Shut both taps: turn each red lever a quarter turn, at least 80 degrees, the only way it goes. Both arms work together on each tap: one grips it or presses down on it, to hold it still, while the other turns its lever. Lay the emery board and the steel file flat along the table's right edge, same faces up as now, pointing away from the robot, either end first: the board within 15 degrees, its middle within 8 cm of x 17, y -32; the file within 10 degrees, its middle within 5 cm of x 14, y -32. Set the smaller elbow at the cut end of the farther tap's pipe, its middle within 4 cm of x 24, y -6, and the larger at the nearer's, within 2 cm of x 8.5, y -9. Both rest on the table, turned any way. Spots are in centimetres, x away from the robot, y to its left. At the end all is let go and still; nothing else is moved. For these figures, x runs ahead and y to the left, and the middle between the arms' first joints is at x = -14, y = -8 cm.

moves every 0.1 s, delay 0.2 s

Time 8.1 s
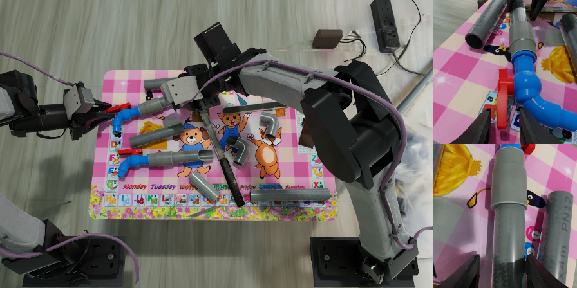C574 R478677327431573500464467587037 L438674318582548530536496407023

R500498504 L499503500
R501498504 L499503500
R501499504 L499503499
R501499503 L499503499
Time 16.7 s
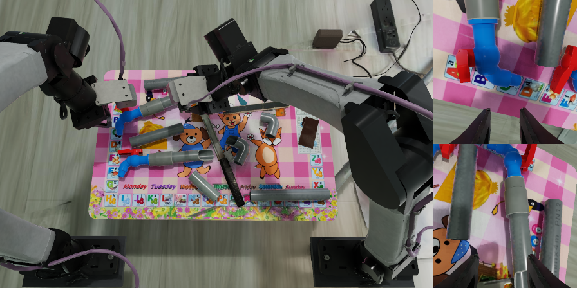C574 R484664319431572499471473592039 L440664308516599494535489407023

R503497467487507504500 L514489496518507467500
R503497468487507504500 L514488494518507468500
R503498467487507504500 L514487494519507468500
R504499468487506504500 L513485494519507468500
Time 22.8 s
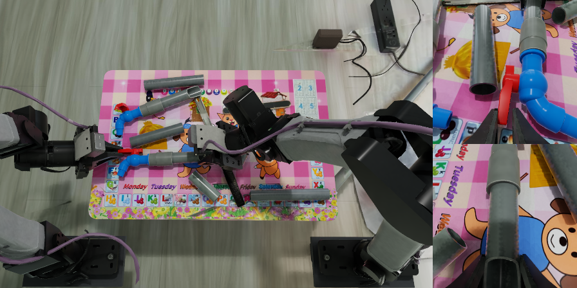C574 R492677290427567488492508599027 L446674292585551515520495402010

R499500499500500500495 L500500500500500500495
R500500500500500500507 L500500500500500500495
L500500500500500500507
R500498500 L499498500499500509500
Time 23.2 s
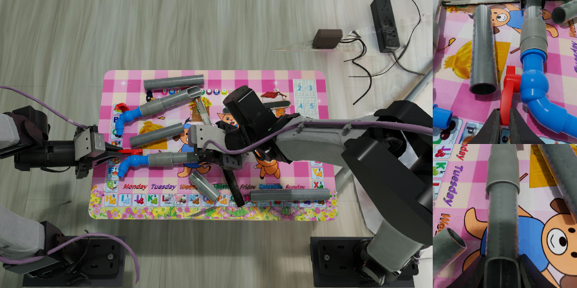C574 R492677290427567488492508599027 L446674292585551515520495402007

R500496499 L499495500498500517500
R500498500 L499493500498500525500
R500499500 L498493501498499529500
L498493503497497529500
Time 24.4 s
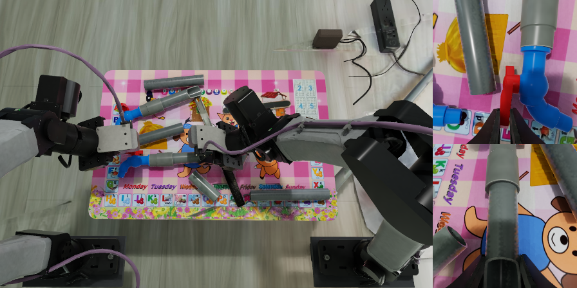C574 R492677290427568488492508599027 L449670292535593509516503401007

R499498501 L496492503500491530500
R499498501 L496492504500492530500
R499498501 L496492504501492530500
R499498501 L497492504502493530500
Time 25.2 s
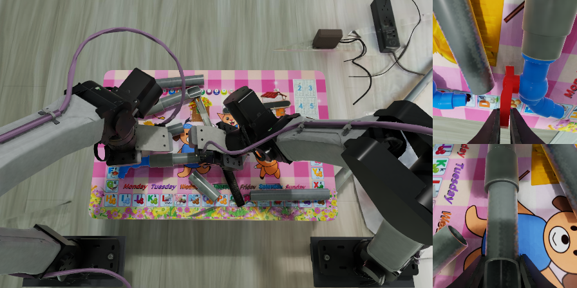C574 R492677290428568488491508599027 L452667292478598503513506401007

R499498501 L502496506505495520500
R499498501 L502497506506496515500
R499498501 L503497507506496512500
R499498501 L503500506506496506500
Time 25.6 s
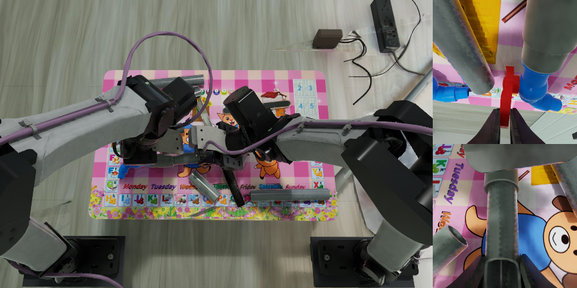C574 R492677290428568488492508599027 L454667292456590502510507401007

R499498501 L503502506505496502500
R499498501 L504504506505496498500
R499498501500500501514 L504504506505497498521
R499498501500500501514 L504504506505497498521
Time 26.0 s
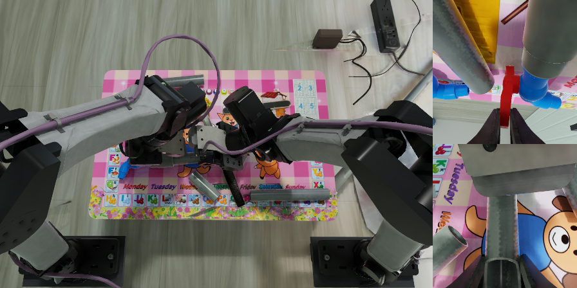C574 R492677290428568488492508599027 L455667292449586501510508401007

R499499500501499501509 L503503506505498499513
R501501497 L501501506505498500500
R502502496 L500501506505499500500
R503502496 L499500505504499501500
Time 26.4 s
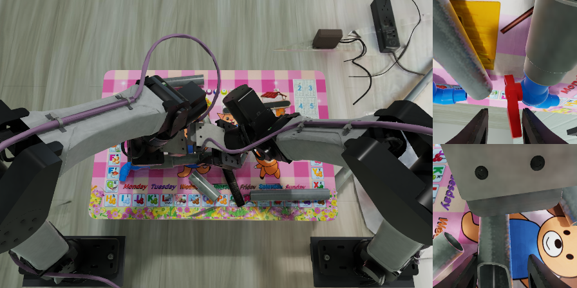C574 R491676291426567489493508599040 L456668292452588500513508401027

R503502496 L498500505503500501500
R503502496 L498499504503500501500
R502503496 L499499503
R503503496 L499499502
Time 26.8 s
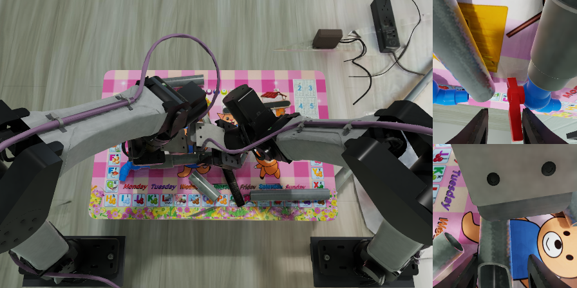C574 R491676291426567489492508599040 L456669293452588502514510402027

R503503497 L499498501
R503503497
R502503497
R502502498
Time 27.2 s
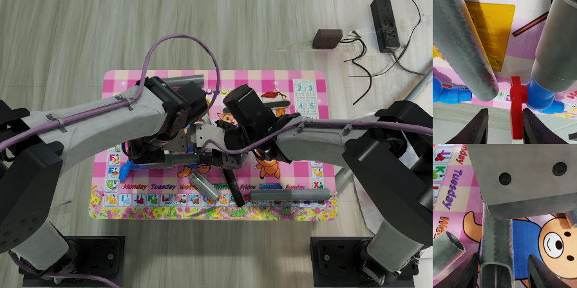C574 R491676290426567489492507599040 L456669293451587503514512402027

hold
hold
hold
hold
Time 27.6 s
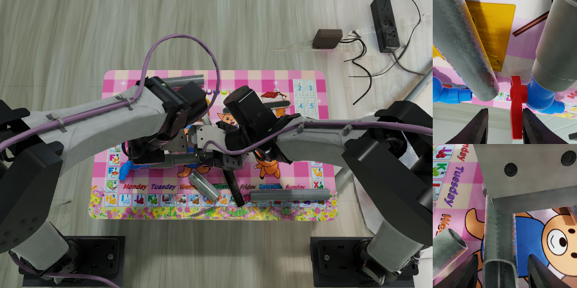C574 R492677290427567488491508599040 L456669293451587503514512402027

R501490502 L498497499500500497500
R502480505 L496494499500500493500
R507467505500503499500 L492487499500501486500
R511458506500506497500 L490481500501501480500
R509466506500506497500 L495484501501502482500
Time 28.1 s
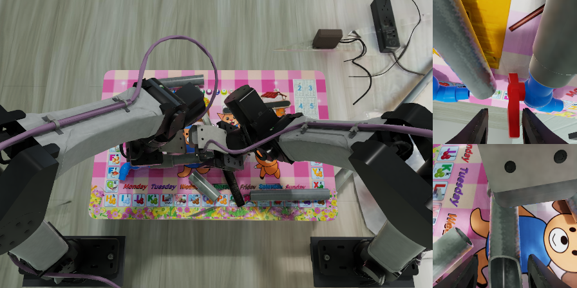C574 R492675289427568488491509599040 L455669293451587503514511402027

R508482506497511492495 L493481501501503479500
R508499506493518486495 L489480500500504477500
R509506505491521483494 L481474500499502475513
R507502506493522484494 L480468503501501476513
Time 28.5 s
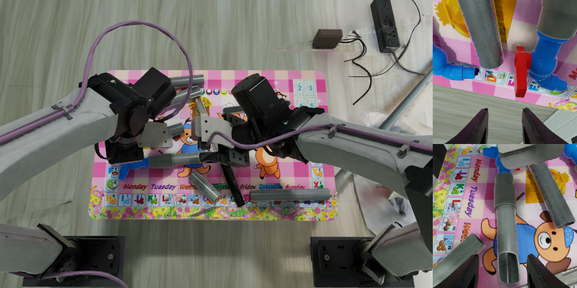C574 R495663289428568491496509600037 L449661293468594505518512402027

R504497507495520487495 L485471502500503478507
R505497508496520488500 L485473499498504479500
R506498508496520487500 L483471501499504478500
R505498508496520488500 L484469503501503479500
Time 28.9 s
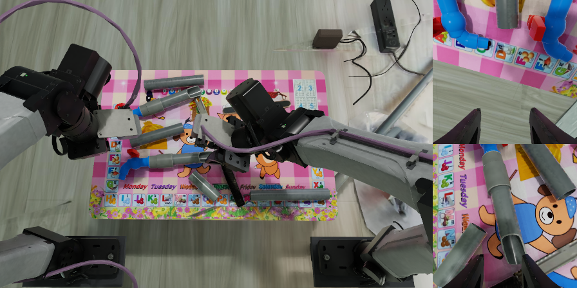C574 R498664288437578496514516598030 L438652294487599507526510404039

R505498508496520487500 L484466505502503478500
R506497507496521487500 L484466504502504477500
R506497507497519488500 L486468504502504477500
R507499506497519487500 L485470505503504478500
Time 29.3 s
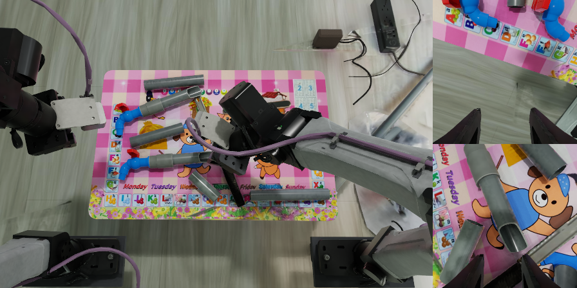C574 R499664288445584500529519594030 L430645294501600506532506405039

R507500506497519487500 L486472505503504479500
R506501506497518488500 L485474507503503480500
R505502506498514490500 L493479506504504484500
R507504504497516488500 L504486504503505488500
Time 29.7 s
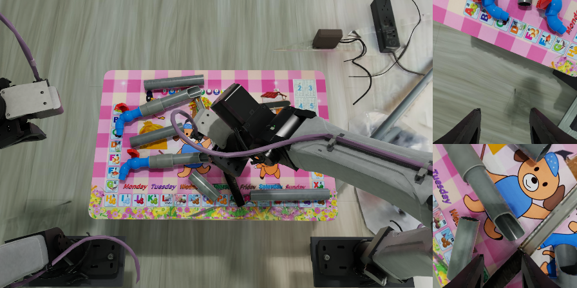C574 R501664287456590504547519586030 L418635295519598509538501408039

R508505503496519485500 L510492503503506491500
R508505502495522483500 L510493504503504493500
R510507502494524481500 L508494506504503494500
R513508502493526480500 L508494507504503494500
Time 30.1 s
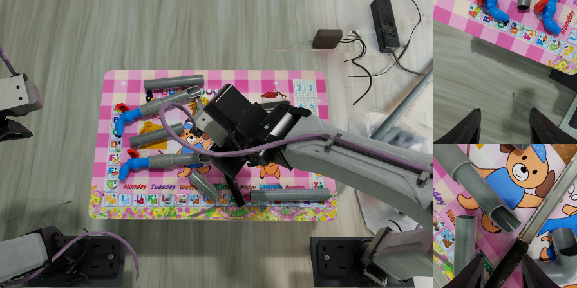C574 R502662287465593505560518578030 L415632295526596509537498407039

R515508501493526480500 L507494507504502495500
R515508500493526480500 L506495506503502496500
R515508499493525479500 L504497504502501497500
R510508501494524480500 L502498502
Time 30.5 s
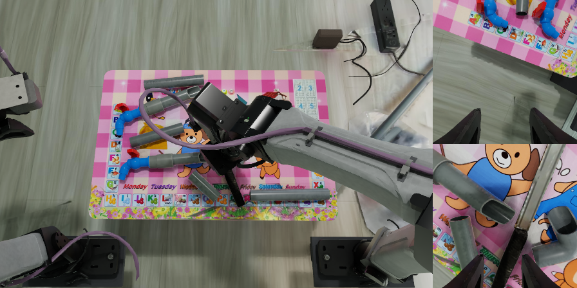C574 R503662286479598503577514562030 L416631296529595510536499407039

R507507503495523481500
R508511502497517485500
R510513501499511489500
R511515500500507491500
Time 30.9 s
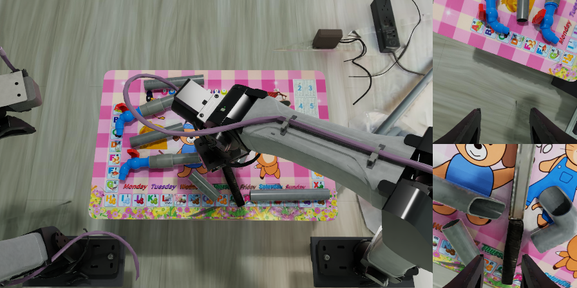C574 R503662286493600498589507544030 L417631297531594511535500406039

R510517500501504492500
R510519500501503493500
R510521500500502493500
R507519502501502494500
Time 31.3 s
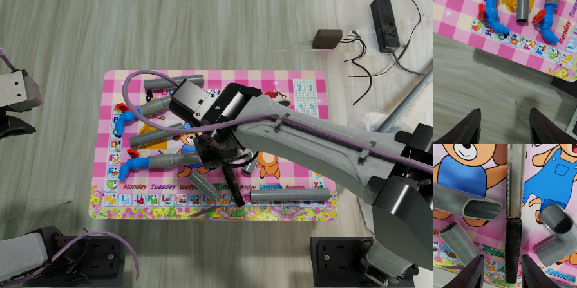C574 R504664285496600497592505539030 L417631297531594511535499406039

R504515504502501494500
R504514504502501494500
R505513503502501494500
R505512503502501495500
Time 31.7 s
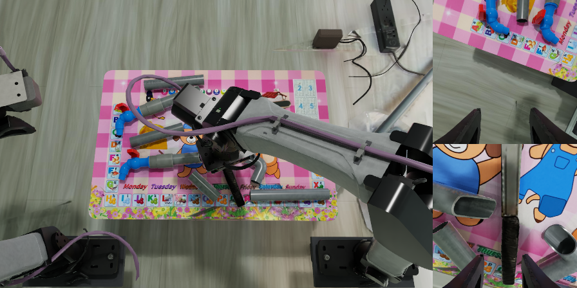C574 R505666285497600496592504538030 L417631297531594511535500406039

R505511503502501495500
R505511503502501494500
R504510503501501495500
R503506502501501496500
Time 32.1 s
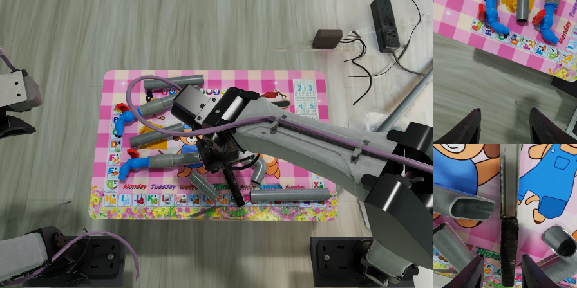C574 R506667285498600496592503538030 L417631297531594511535500406039

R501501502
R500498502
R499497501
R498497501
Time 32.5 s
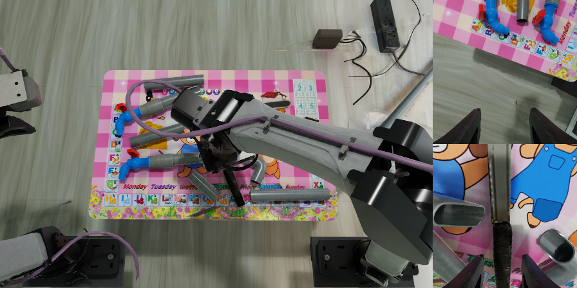C574 R507669285502600497593499537030 L417631297531594511535500406039

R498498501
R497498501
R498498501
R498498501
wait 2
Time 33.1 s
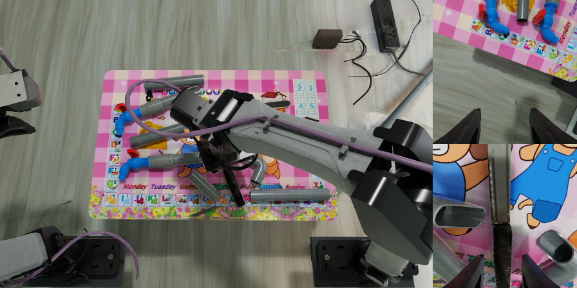C574 R507669286502600498593499537030 L417631297531594511535500406039

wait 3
R498507499501500502500
R496514498502500503500
R498523496
R501528495500500500500
R503526496
R504524497499501498500
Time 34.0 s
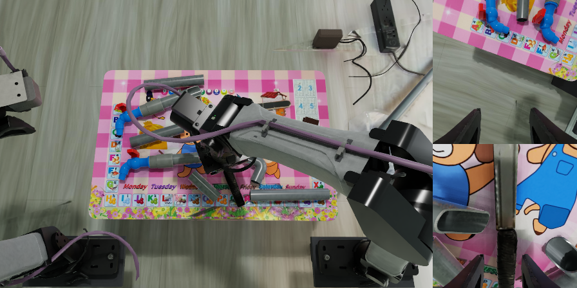C574 R506672285500600499593500538030 L417631297531594511535500406039

R506521496
R506517496
R507514496
R507511496498500498500
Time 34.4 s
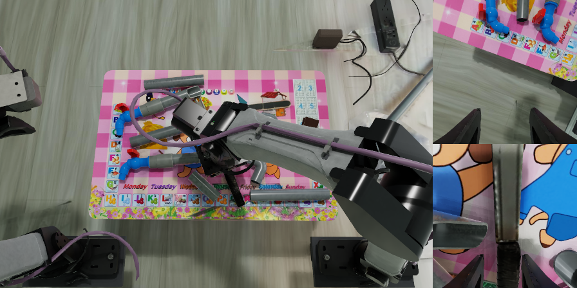C574 R505677285500600499593501537030 L417631297531594511535500406039

R507510496498500498495
R507509496498500497495
R507509496498500497490
R507509496498500497490
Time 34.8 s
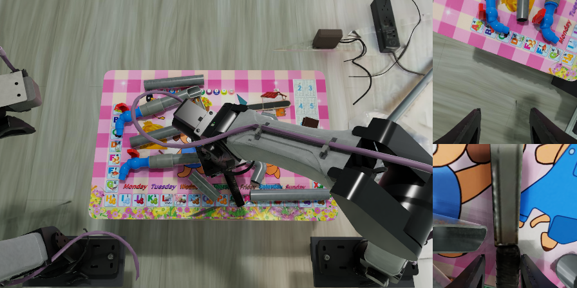C574 R505677285499600500593501537027 L417631297531594511535500406039

R507508496498500498490
R507507496498500498490
R506507496498500498495
R506507496498500498495
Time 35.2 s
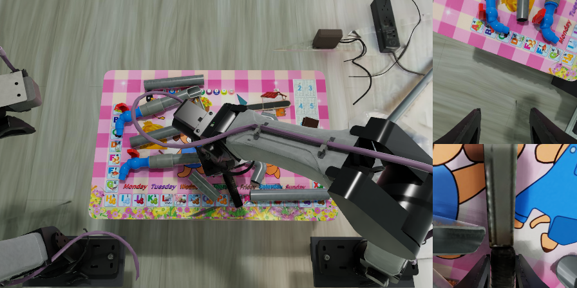C574 R506678285500600499593500537020 L417631297531594511535500406039

R508503493498500498495
R509500490498500498505
R511499487498500497500
R512498485498500497500
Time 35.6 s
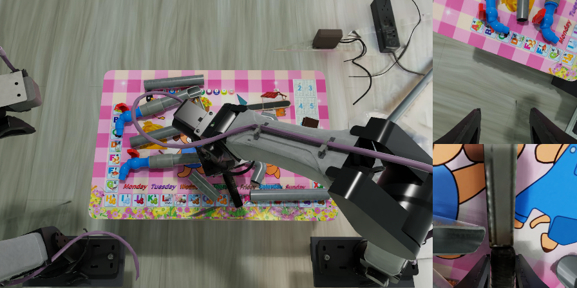C574 R506678285500600500593501537020 L417631297531594511535500406039

R509490487498500497500
R505481491
R504467494
R503452496
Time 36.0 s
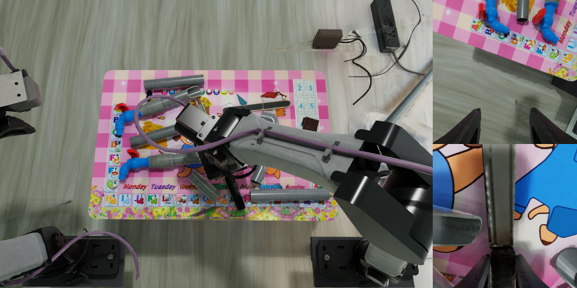C574 R507678283500600499593500537020 L417631297531594511535500406039

R500456499
R496462501501501504500
R496473501502501504500
R496479501501501504500
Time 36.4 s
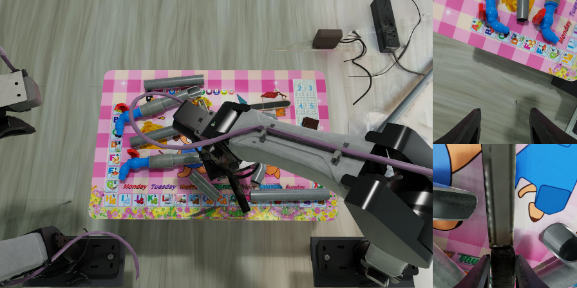C574 R509672282505600496593497537020 L417631297531594511535500406039

R495480502502501504500
R494480503502501504500
R494481503502501504500
R494486503502500504500
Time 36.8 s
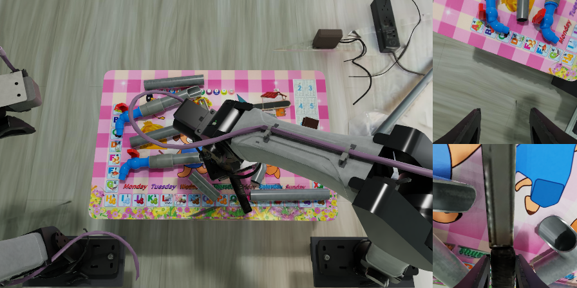C574 R509670281505600496593497537020 L417631297531594511535500406039

R497494501
hold
R500502500
R500502500
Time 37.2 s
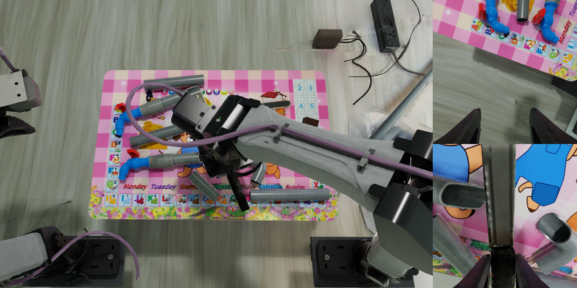C574 R508665282501600498593500537020 L417631297531594511535500406039

R500502500
R500502501
R500502501
R500502500
R500502500
R500502500
R500502500
R511502502499501499500
R522503503499503498500
R535499505499505498500
R545493507499506498500
R544486510501506500500
R543485510501506501500
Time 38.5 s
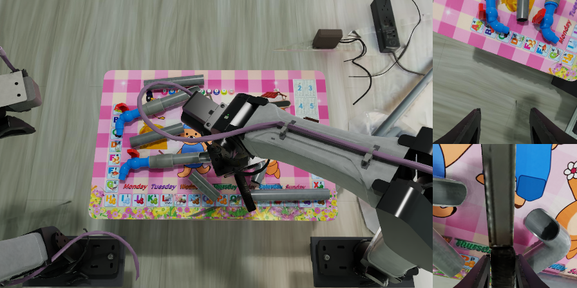C574 R514667283503600496594498533020 L417631297531594511535500406039

R546489508500506500500
R548492506499505499500
R536495502499503498500
R535497504500502499500
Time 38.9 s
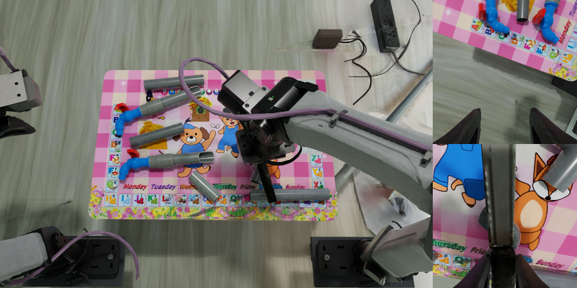C574 R527662288501600497597500524020 L417631297531594511535500406039

R537500507501502500500
R545501510501503500500
R533500509
R530502509502501501500
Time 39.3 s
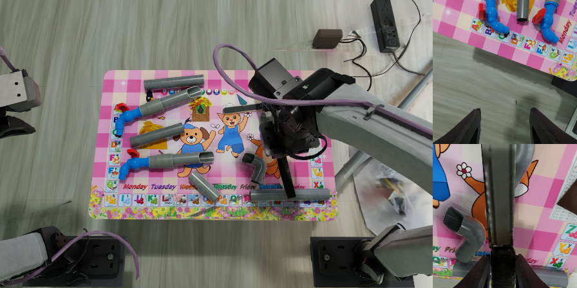C574 R538661290501600496598500518020 L417631297531594511535500406039

R532505508502501500500
R541508509502503500500
R534505508502503500500
R532508510503503500500
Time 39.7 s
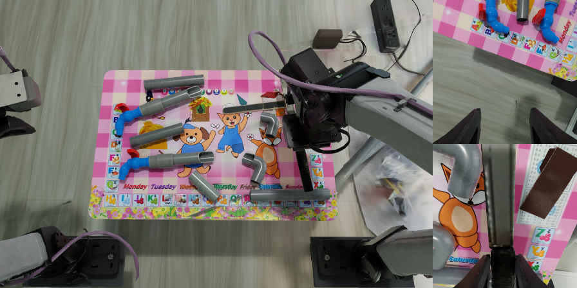C574 R547662293500600497599500514020 L417631297531594511535500406039

R532510511503504500500
R538514512503505500500
R533512510502505500500
R521518507
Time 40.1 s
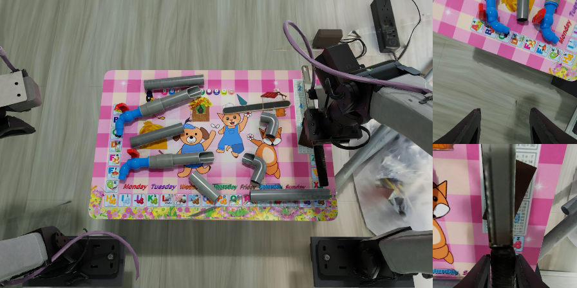C574 R558664296499600497600501506020 L417631297531594511535500406039

R512524503
R508529500500499499500
R508527499
R507521501
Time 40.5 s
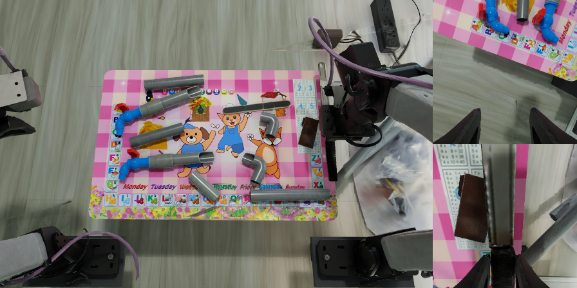C574 R566669300499600500600501500020 L417631297531594511535500406039

R505517501
R504515499500500499500
R504515496
R504515495497500499500
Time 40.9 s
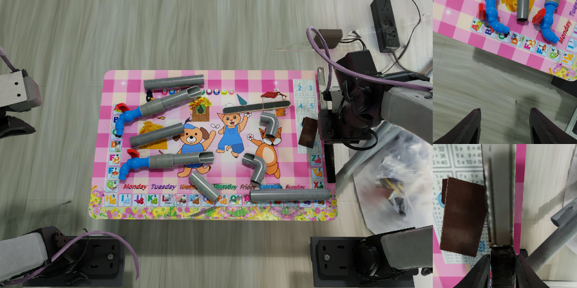C574 R567674300499600500600501500020 L417631297531594511535500406039

R505516493497500499500
R505513494
R503511494
R501509494498499499500
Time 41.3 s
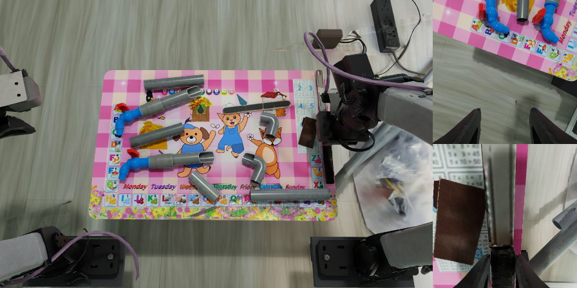C574 R567676300499600499600501500020 L417631297531594511535500406039

R501508494
R502508493
R503508493
R503508493
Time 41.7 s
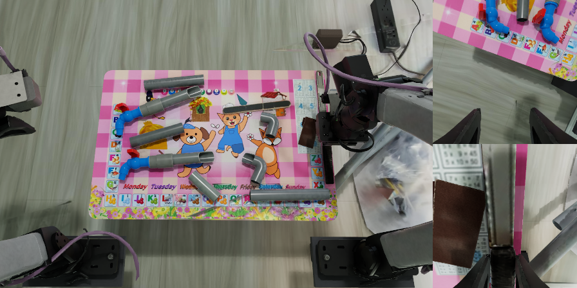C574 R568677300499600499600501500020 L417631297531594511535500406039

R502508494
R502506494
R502505495
R502504496
R502503496
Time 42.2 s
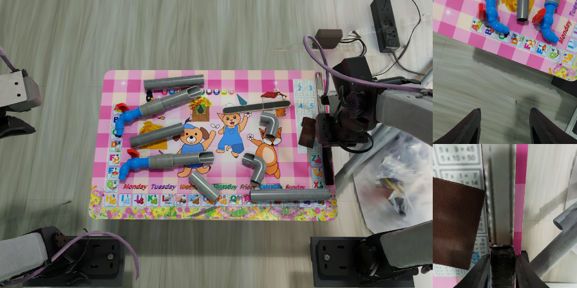C574 R568678299499600499600501500020 L417631297531594511535500406039

R502503496
R502503496
R501503496
R501503496
R501503496
R502503496
R502503496
R502503496
R501503496
R501503496498499499514
R502503496498500499512
R502502498499500500508
R500498501
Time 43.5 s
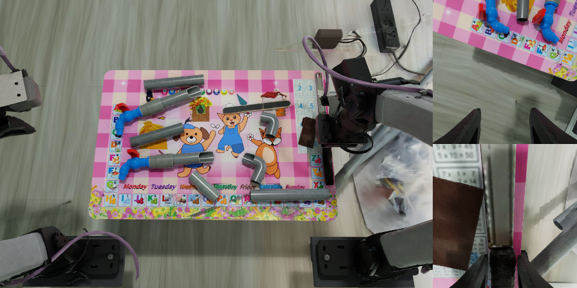C574 R568679298499600498600501500028 L417631297531594511535500406039

R499498501
hold
R500487500
R501476500
R497456502501501500500
R493436506503502500500
